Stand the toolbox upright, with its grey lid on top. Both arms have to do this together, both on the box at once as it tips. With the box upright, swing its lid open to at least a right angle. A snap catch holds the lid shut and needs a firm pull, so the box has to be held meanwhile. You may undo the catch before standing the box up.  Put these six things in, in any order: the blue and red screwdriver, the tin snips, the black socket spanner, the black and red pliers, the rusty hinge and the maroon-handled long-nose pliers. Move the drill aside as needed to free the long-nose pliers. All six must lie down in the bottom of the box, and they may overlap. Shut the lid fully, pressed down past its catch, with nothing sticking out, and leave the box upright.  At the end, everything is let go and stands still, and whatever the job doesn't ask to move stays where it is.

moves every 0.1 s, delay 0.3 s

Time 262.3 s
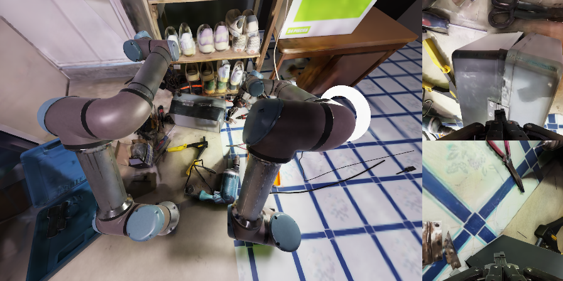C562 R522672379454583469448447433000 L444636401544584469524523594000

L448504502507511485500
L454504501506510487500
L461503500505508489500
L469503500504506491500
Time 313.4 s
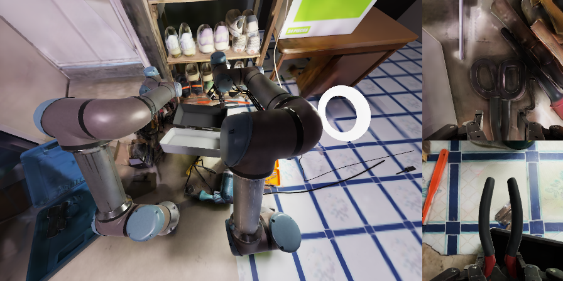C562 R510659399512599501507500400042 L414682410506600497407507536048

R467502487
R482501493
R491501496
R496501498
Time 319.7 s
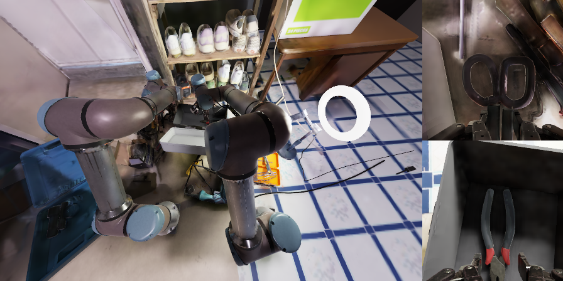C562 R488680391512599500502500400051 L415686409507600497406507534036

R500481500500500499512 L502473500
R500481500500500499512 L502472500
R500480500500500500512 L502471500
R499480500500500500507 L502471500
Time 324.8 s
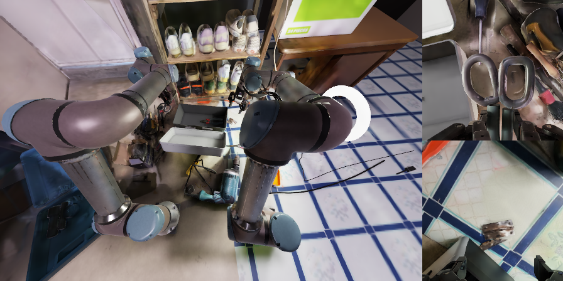C562 R535666394482597484565499424087 L417657407507600498406507534036

hold
hold
hold
L502499500500501500490
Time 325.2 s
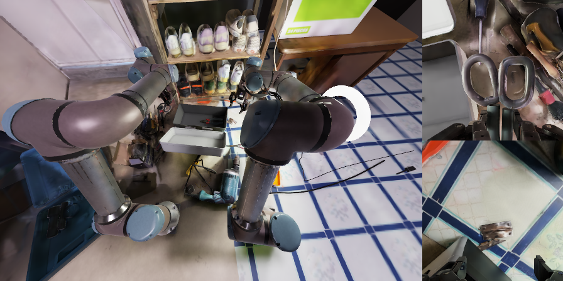C562 R536666394482597484566500425087 L417657407507600498406507535036

L505499499500505500490
L511499497500510500490
L518498495501517501490
L525497492502524501490
L532497489502531501490
L538496487503537501490
L542496484503543501490
L546496481503547501490
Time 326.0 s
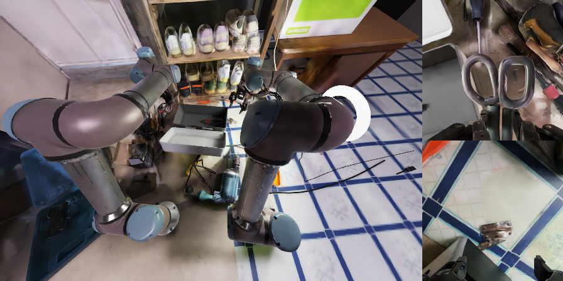C562 R536666394482597484566500425087 L421656406506600497411506546036

L548496479503550501490
L550496477502553501490
L550496476502554502490
L549496475502554502490
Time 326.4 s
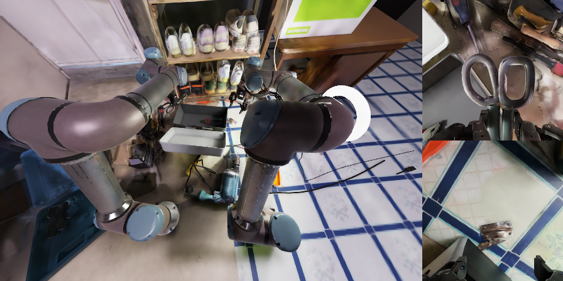C562 R536666394482597484566500425087 L431656403504600498431505573036

L547496474502553502490
L544497474502552502490
L541497474502549502490
L537498476502546501490
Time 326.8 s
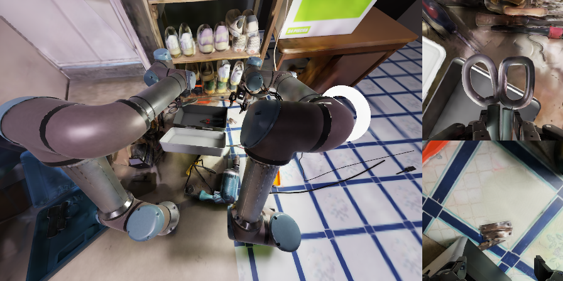C562 R536666394482597484566500425087 L442655398502600498469503595036

L533498478501541501490
L528498480501535501490
L522499484501528501490
L516499488501521501490
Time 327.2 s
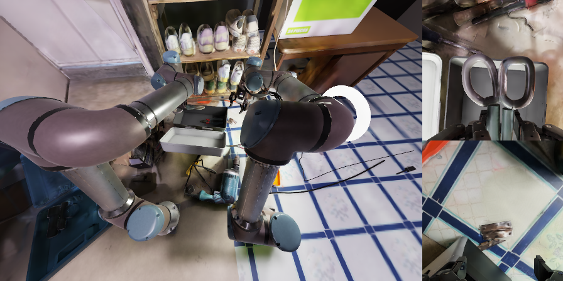C562 R536666394482597484566500425087 L453654392500600499510501599036

L510499492501513501490
L506499495500508500490
L503499497500504500490
L502499499
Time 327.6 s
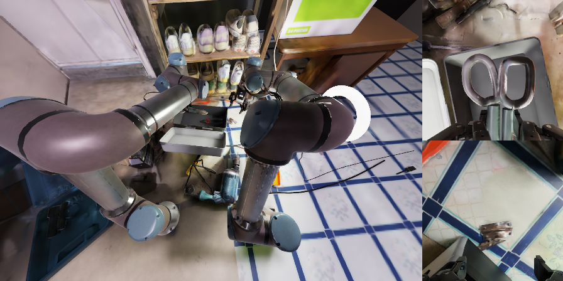C562 R536666394482597484566500425087 L458654388499600500534500594036

hold
hold
hold
hold
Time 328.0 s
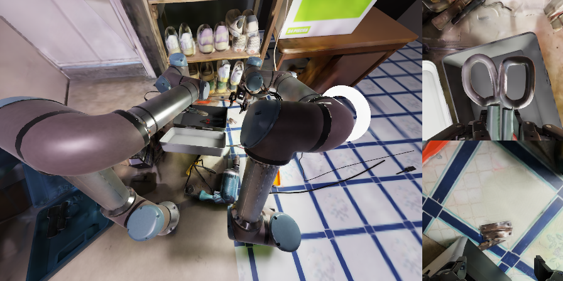C562 R536666394482597484566500425087 L459654387499600500539500592036

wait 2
R500505500 L500506500
R500511500 L500512500
R500516500 L500518500
R500519501 L500523500
R500521500 L499527500
R500521500 L499528500
R501522500 L499528500
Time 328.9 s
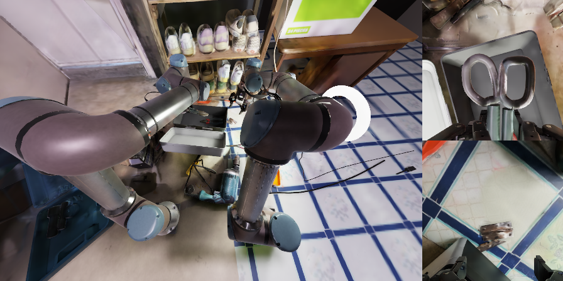C562 R536668394482597484566500425087 L460655387499600500539500592036

R501522500 L499528499
R501522500 L499528499
R501522501 L499528499
R501522501500501500500 L499528500
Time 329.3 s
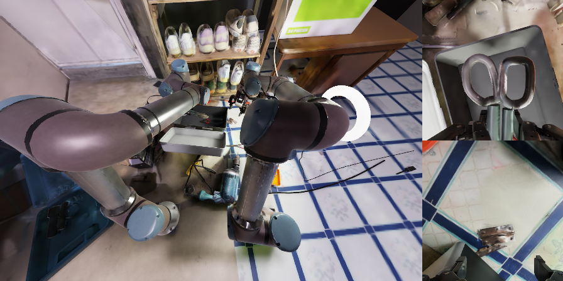C562 R536673394482597484566500425087 L460661387499600500539500592036

R501522501 L499528500
R501522500 L499528500
R501522500 L499528499
R500522500 L499528499
